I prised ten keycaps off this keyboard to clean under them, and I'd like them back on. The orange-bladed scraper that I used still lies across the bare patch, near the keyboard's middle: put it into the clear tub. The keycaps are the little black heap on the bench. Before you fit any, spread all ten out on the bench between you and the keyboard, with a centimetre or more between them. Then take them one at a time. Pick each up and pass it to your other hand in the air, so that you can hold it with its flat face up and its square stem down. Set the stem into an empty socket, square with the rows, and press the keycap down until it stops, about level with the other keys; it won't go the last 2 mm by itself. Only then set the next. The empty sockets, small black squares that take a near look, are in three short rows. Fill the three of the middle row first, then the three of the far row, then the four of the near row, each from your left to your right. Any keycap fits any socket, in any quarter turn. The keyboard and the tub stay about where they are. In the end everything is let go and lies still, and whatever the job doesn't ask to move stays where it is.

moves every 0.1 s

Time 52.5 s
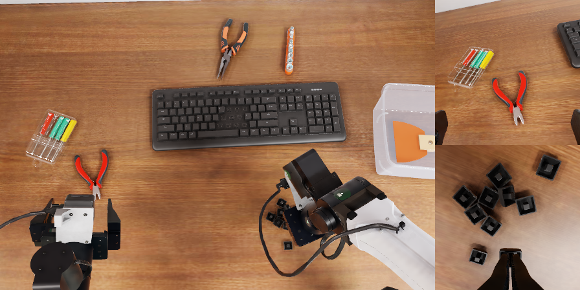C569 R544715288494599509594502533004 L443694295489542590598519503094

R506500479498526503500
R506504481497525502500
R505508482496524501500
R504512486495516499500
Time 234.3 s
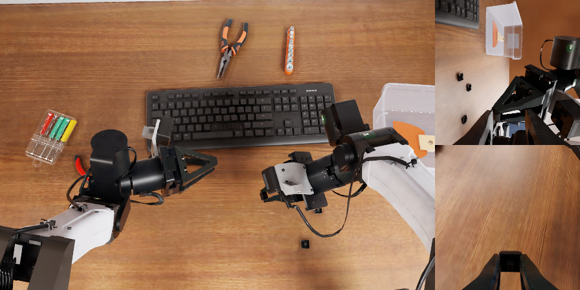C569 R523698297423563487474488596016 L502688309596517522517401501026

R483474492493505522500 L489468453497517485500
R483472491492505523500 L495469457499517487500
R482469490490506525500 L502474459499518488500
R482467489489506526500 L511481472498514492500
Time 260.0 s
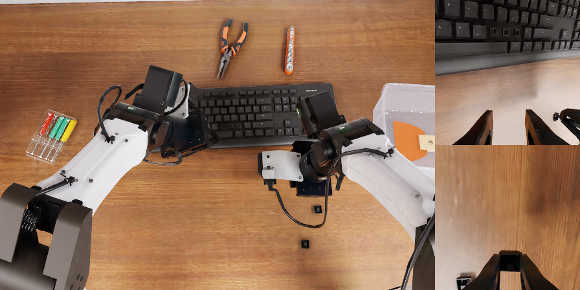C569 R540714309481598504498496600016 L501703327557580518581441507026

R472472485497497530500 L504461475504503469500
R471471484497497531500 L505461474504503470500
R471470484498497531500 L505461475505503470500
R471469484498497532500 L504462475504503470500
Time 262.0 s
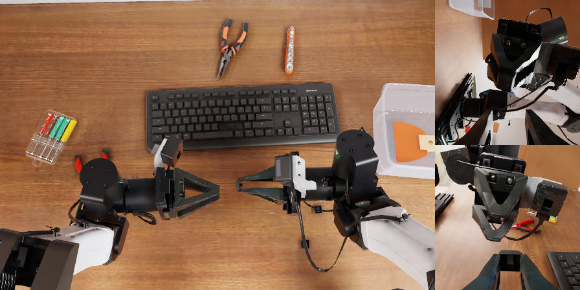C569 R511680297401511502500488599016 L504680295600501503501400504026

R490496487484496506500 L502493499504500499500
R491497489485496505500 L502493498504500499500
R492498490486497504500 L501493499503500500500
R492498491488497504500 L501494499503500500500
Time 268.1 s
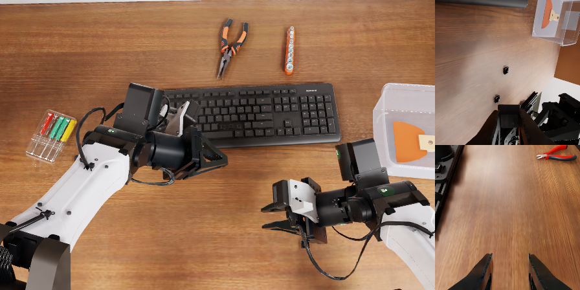C569 R522693285415553497499504600027 L507691312583556503556417507015

R522515505510501476500 L499520529507501526500
R522515504508501475500 L498520529506500526500
R521515502507501475500 L497521529504500526500
R521515501506502475500 L496521529504500526500
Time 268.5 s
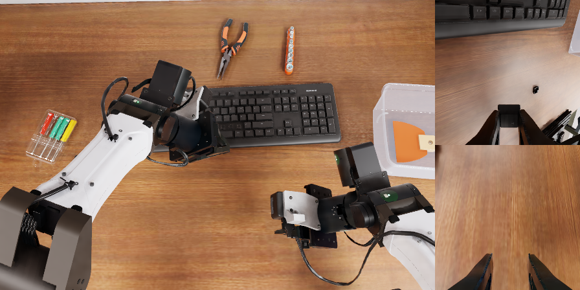C569 R529699284431573500499498600027 L508696321565576504576435505015

R522515501506502475500 L497520529504500526500
R523516500504503475500 L496519528503500527500
R524517500503504474500 L496519528503500527500
R525517499503505474500 L495520529503500527500
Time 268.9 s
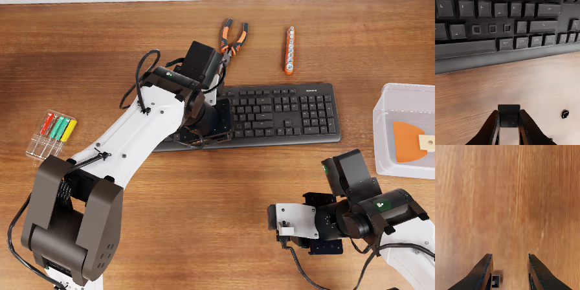C569 R536706282456589504495493600027 L509703330539592504592461504015

R525517498503506474500 L495520529503499527500
R526518497503506474500 L494520529503499527500
R526520496502507474500 L494519527503498527500
R525521495501507475500 L494518524503498525500
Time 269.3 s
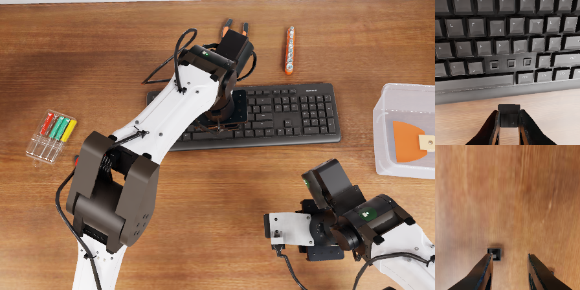C569 R541710281479597509494489599027 L509709338514599505599486502015

R521517495500506480500 L494513518503498519500
R516516496498506486500 L494513511503498512500
R512515497497505491500 L493512507502498507500
R509516496495504493500 L494513503500498504500
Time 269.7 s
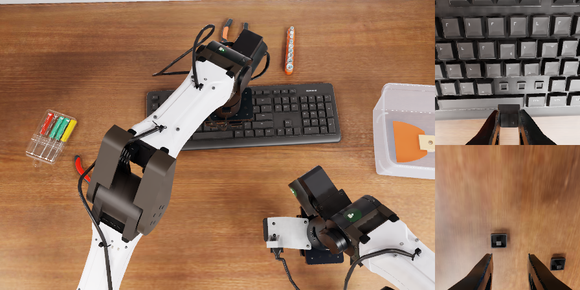C569 R545715281493599509496491599027 L508712342502600507600498502015

R506515497496503496500 L496515502500499503500
R504513497496502497500 L497516502
R505513496496502497500 L496517500498499502500
R505513496496502497500 L495520497497499503500
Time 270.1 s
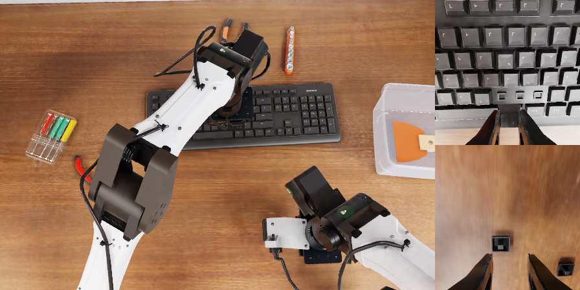C569 R546718280496600507496493600027 L509714343502600509600498503015

R504511497496502497500 L495519497497499503500
R504508497497502498500 L495515496498499502500
R503505498498502498500 L494513496498499502500
R503504498 L494512494497499503500
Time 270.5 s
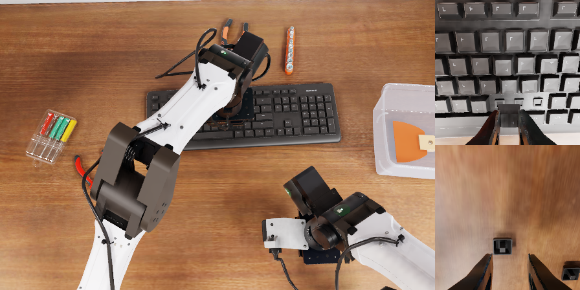C569 R546719280497600505496495600027 L509716344502599510600497503015

R503504498 L493511494497499503500
R503504497 L493511494497499503500
R502503498 L494511494497499503500
R501502499 L496508496
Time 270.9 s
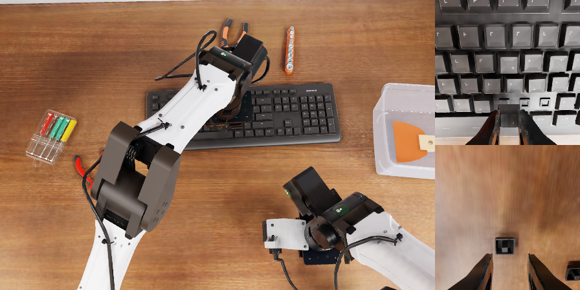C569 R547720280498600504497496600027 L508717343500600508600499503015

L497504498
L498502499
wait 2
L498502500
L497502500
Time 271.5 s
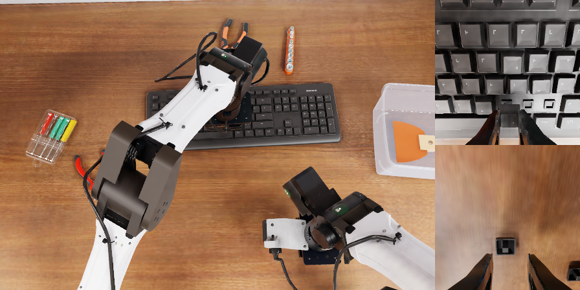C569 R547720280498600504498496600027 L508718342500600508600500503015

L497504499499500501500
L498505500
L499505500499500501500
L499505499
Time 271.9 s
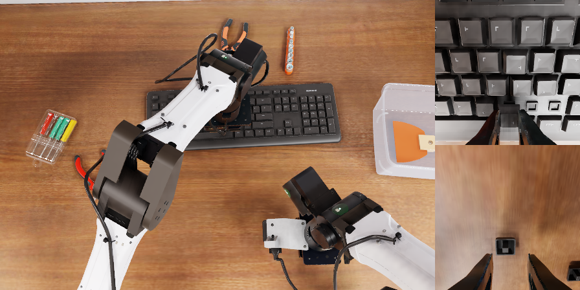C569 R547720280498600504498496600027 L507720342499600507600501503015

L499504500
L499504500
L499504500
L499503500
L498503500
L498504500
L499503500
L499503500
L499503500
L499503500
L500503499
L500503499
L499503499
L500499501
L501496502501500500500
L503492503502500499500
L503489504503500498500
L503489504502500498500
L502489504
L503489504503500498500
L503489504503500498500
L503489504
L503489504
L503489504
L503490504
L503490504
L503490504
L502490504
L502490504
L502491504
L502491502
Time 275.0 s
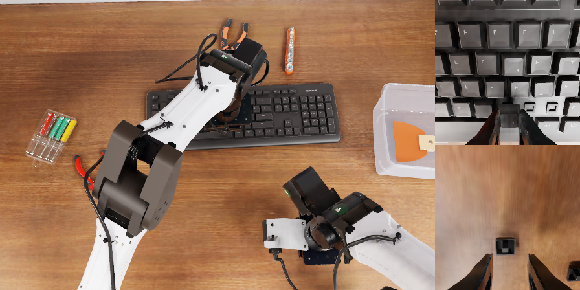C569 R547720280498600504498496600027 L508719343499600508600500503015

L501492502
L501494501
L501497501
hold
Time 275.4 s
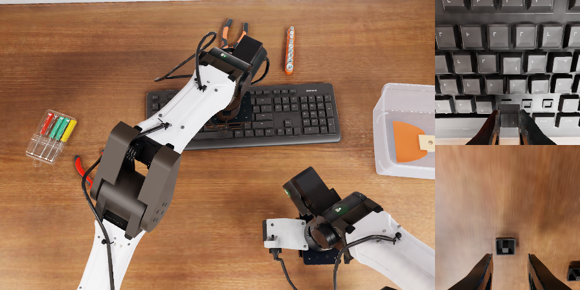C569 R547720280498600504498496600027 L508717343500600509600500503015

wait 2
L500501500499500501500
L499503499
L498506499
L497511497497500502500
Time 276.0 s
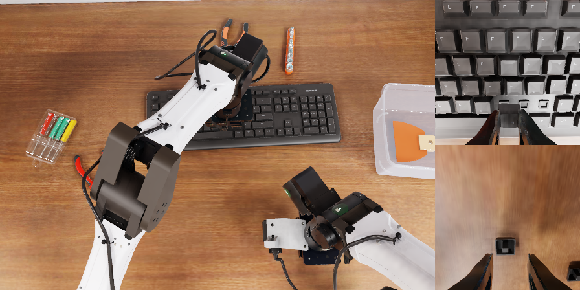C569 R547720280498600504498496600027 L508716344501600510600499503015

L496513495496500503500
L497516495496500503500
L497515496497500503500
L497515496497500503500
L496515495496500503500
L496516495496500503500
L496515496496500503500
L497515496497500503500
L497513497497500502500
L497509498
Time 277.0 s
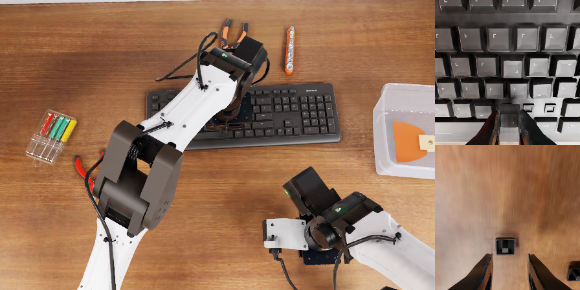C569 R547720280498600504498496600027 L508719343499600508600501504015

L498505498
L500503499
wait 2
L499501499
L498501498499500501500
L498501497
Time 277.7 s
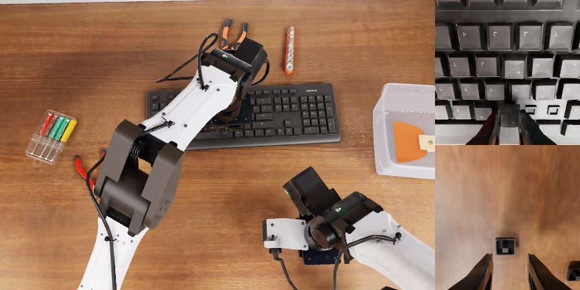C569 R547720280498600504498496600027 L508720343498600507600501504015

L499502498
L499502499
L499502499
L499502498
L499502499
L498502499
L499502499
L499502498
L499502498
L499502498
L499502498
L499502498
L499502498
L499501498
L500494501501500500514
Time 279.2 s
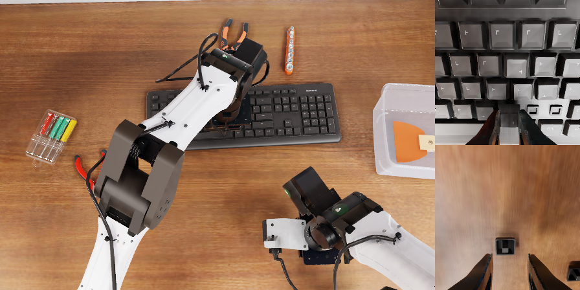C569 R547720280498600504498496600027 L507720342498600507600502504015

L502486503503500499500
L503480506505500497496
L503474507506500497494
L504469507507500496495
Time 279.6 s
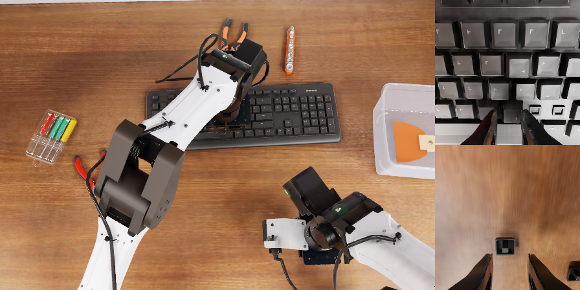C569 R547720280498600504498496600027 L507720342497600506600503504020

L505463508508500495500
L505460508508500494500
L505460508509500494500
L506465508508500495500
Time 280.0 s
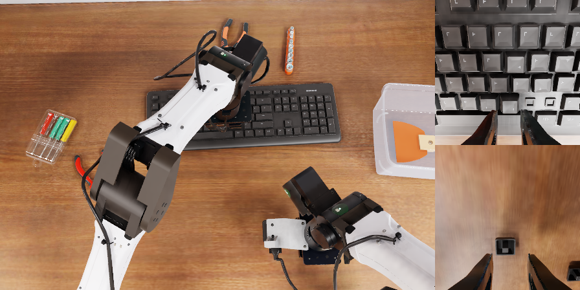C569 R547720280498600504498496600027 L507716343499600509600501504019

L505470506506500496500
L504476505505500497495
L504479506505500497495
L504485506504500497494
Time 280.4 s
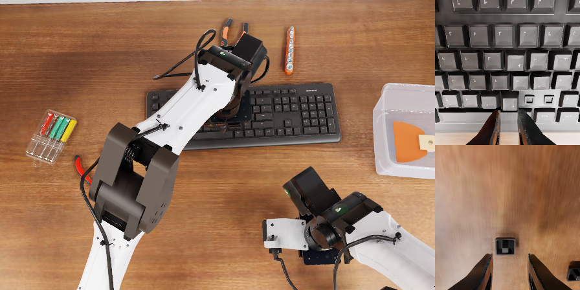C569 R547720280498600504498496600027 L507716343499600510600501504014

L503491505502500498495
L502497502501500499495
L502503502500500500495
L501508500498500500495
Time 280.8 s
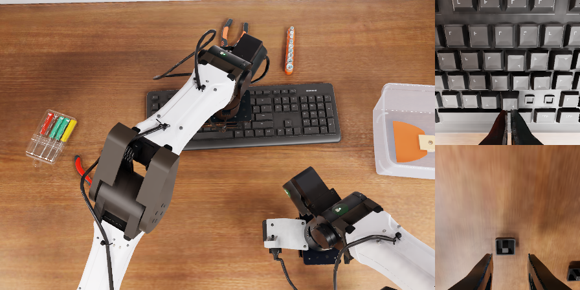C569 R547720280498600504498496600027 L507716343499600509600501504002

L500512500497500501500
L501508501
R500504499498500499500 L502504502
R500507498497499499500 L503500503
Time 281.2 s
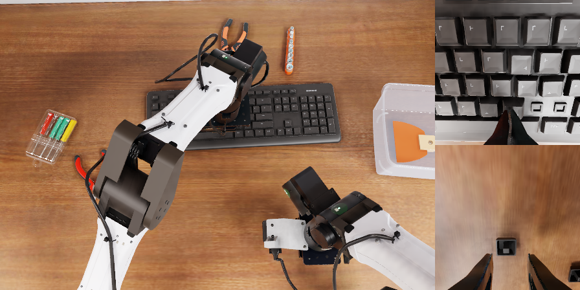C569 R547721279499600503497497600027 L507720342497600506600503504000

R500508498497499498500 L502502501500500500500
R500506498 L502503501
R500507498497499499500 L502504501
R500508498497499499500 L501505501499500500500
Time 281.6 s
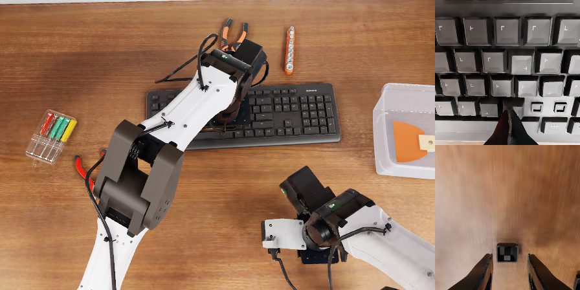C569 R547723279501600500497500600027 L507720342497600506600503504000

R500509498497500498500 L501506501
R499505498 L501506501
R499502498 L501505501
R499501499 L501505501
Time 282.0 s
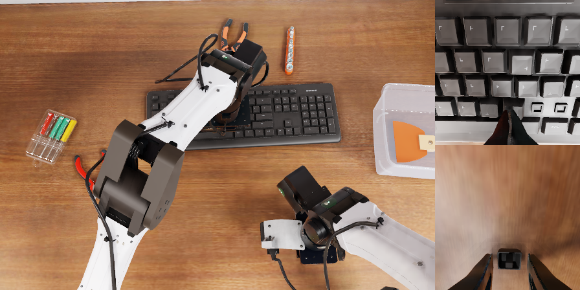C569 R547725279502600498496502600027 L507720342496600506600503504000

L502505501
L502505501
L502505501
L502505501
L502504501
L501504501
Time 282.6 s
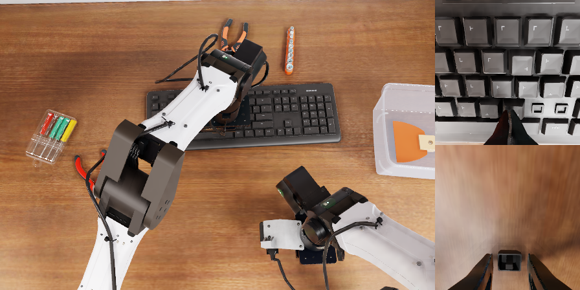C569 R547725279502600498497502600027 L507720342496600506600503504000

L501504501
L502505501
L502504500
L502504500
L501504501
L501504501
R500500499500499500485 L503490504502500498500
R500500500500499500485 L505475506506500496500
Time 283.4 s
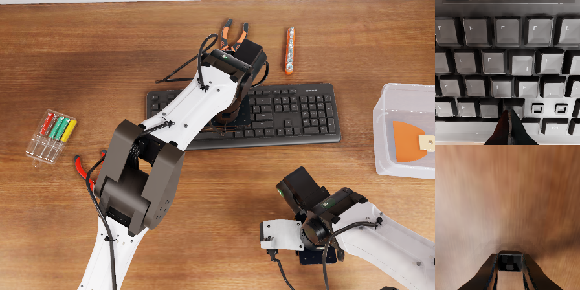C569 R547725279502600498497502600018 L507720342496600506600503504000

R500500500500500500493 L506469508507500495500
L506455507510500493526
L506442507513500490526
L505439500513500482514
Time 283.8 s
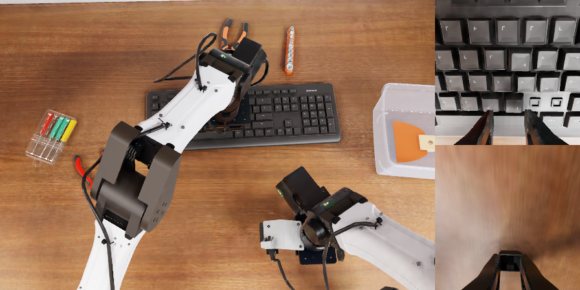C569 R547725279502600498497502600016 L507718342497600508600502504025

R500500500500500500506 L505442493511500475500
R496493507503500502500 L502450484507500472500
R491487514506500505500 L500458480504500471500
R488478515506500506500 L501461477504502470500
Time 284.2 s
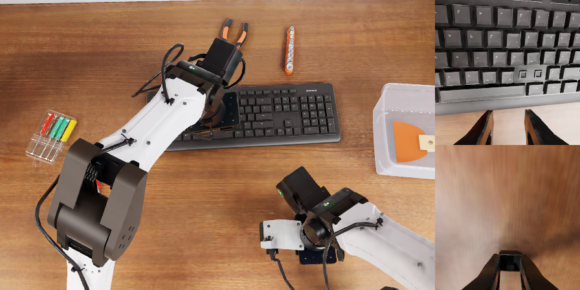C569 R547725279502600498497502600016 L506710339519597515598480506025

R486469515505500508500 L504460475504502469500
R482467515504500515500 L505458475505503469500
R479470513502499522500 L505457475505503468500
R477471511500499526500 L505458475505503468500
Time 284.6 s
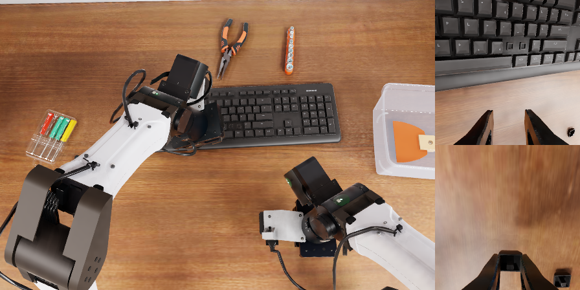C569 R543718283489599502499497600016 L504705331547587517587452507025

R474470510499497528500 L505459474504503468500
R471469510500497529500 L505459473504503468500
R470467510500496530500 L504459473504503468500
R470466509500496530500 L504459473504503468500
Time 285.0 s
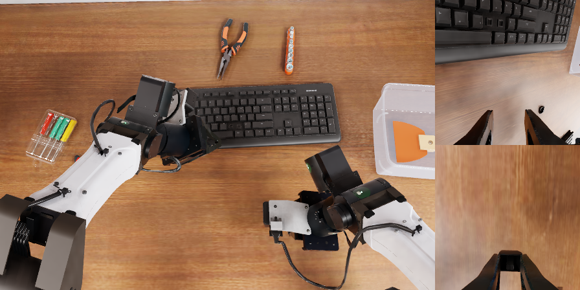C569 R538713284468595500499500600016 L503701325566573519573432507025

R469464511501497531500 L504459473504503468500
R469464512502497532500 L503460472503503469500
R470462512502497532500 L502461472502503469500
R471461511501497532500 L502463472502504469500
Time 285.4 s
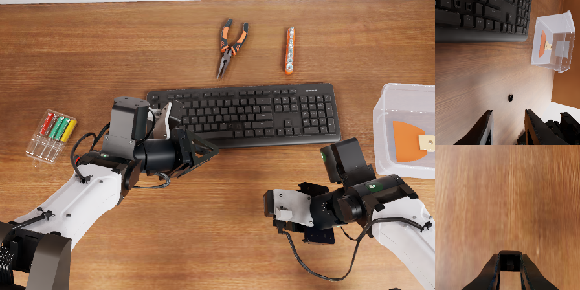C569 R530705286441581498499501600016 L503695318585547523547412504025

R472462511501497532500 L501465472501504469500
R472462511501498532500 L499465466499506471500
R474462509500498531500 L497465461497508473500
R477466505497498529500 L495463455496512477500
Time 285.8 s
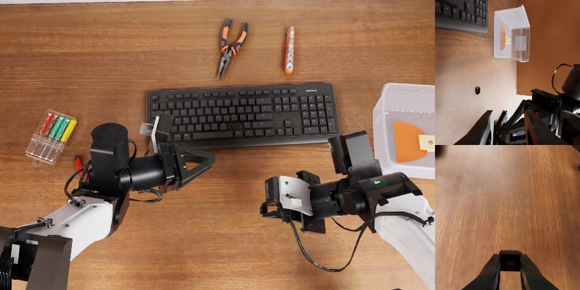C569 R522696291421561500497496600016 L501690311595520523521402500025

R481471502495499526500 L493464450495515482500
R485476499494499523500 L493465453498516485500
R485475498492499523500 L500467459502516487500
R484474500492499525500 L505473463500516489500
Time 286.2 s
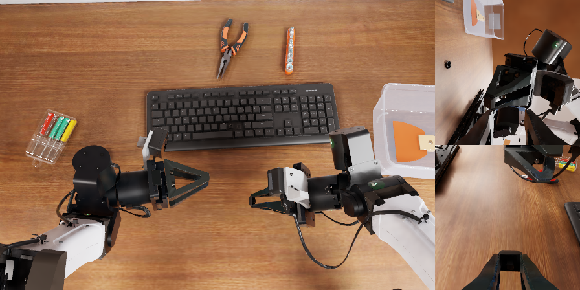C569 R517690294409541501498492600016 L500681301599505512505400497025

R483473499490498527500 L513482472497512493500
R484476494486497526500 L518492481494509497500
R490485489482496518500 L516494487496506498500
R491491485477496512500 L508491493
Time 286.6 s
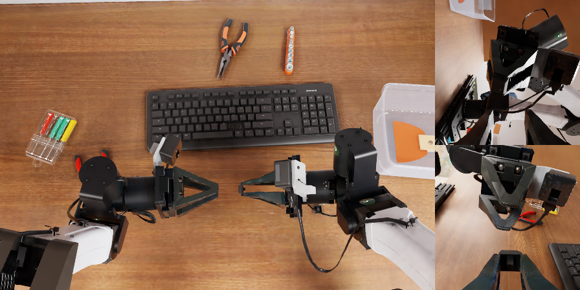C569 R512682296401516502500487599016 L504680296600502504502400503025

R491492489482496509500 L503491496
R491494492484497507500 L502491495503501499500
R492497494484497505500 L502491495504501499500
R493498495486498505500 L502491495505501499500
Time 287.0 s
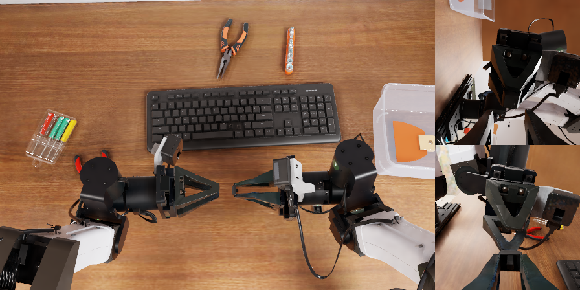C569 R509679295400506499498491600016 L504680296600501504501400505025

R493498496488498504500 L501491495504501499500
R493499497488499503500 L501492496504500500500
R494498499490499503500 L500494497
R496500500491500502500 L500498499
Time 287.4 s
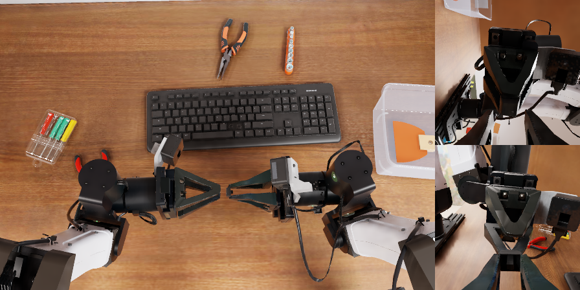C569 R507677294400501496496495600016 L504678295600501503501400502025

R498503501491501500500
R499502501494501499500
R500500502497501499500
hold
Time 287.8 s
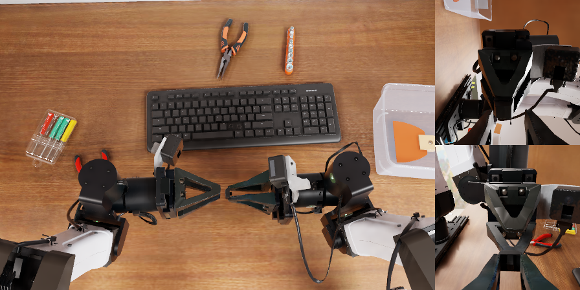C569 R507679293400501496496502600016 L504678295600501503501400501025

R500497502
R500497502
R500496502
R500497501
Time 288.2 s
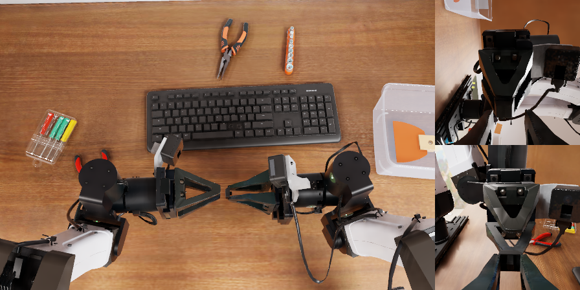C569 R507679294400501496496502600016 L504678295600501504501400501025

R500497501
R500498501
hold
hold
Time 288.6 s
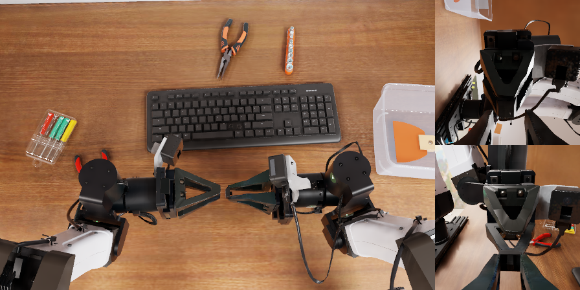C569 R507678294400501497497502600016 L504678295600501504501400501025

L503501500
L506501499
L507502499
L507502500
L507502501
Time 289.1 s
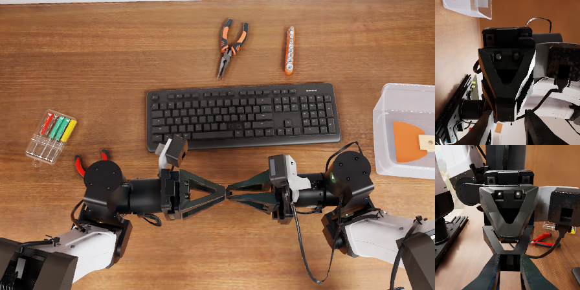C569 R507678294400501497497502600016 L507678294600501503501400500025

L505502502
L503502503
L501502503
L501502502
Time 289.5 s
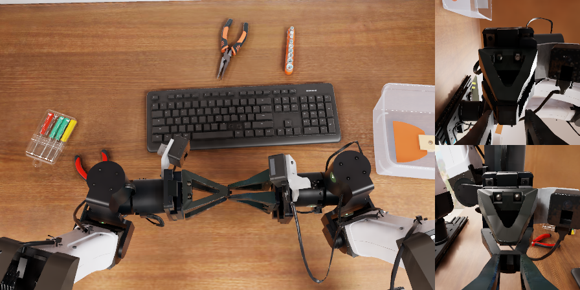C569 R507678294400501497497502600016 L507678294600501503501400500025

L501502502
L501502502
L501501501499501499495
L501500501499501499495
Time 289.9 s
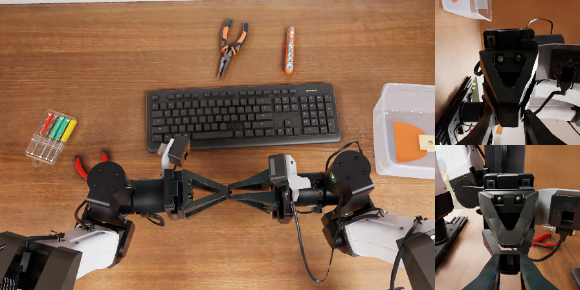C569 R507678294400501497497502600016 L507678294600501504501400500022

L500501500498501500494
L500499500499501500494
L500499500500500500494
L500499500500500500494
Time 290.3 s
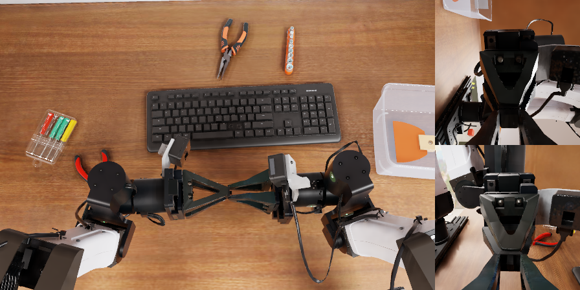C569 R507678294400501497497503600016 L507679294600501504501400501015

L500499500500500500494
L500499500500500500495
L500499500500500500495
L500499501500500500507
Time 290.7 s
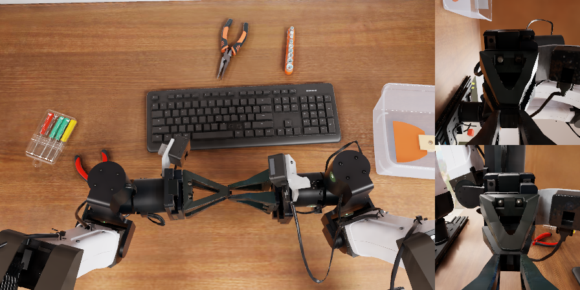C569 R507678294400501497497503600016 L507678294600501504501400501015

hold
hold
hold
hold
hold
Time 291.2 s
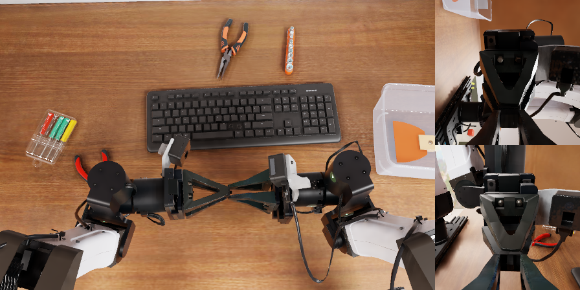C569 R507678294400501497497502600016 L507678294600501504501400501015

R500500500500500501514
R499500500500500500511
R499505500496500499505
R500506500495500499500
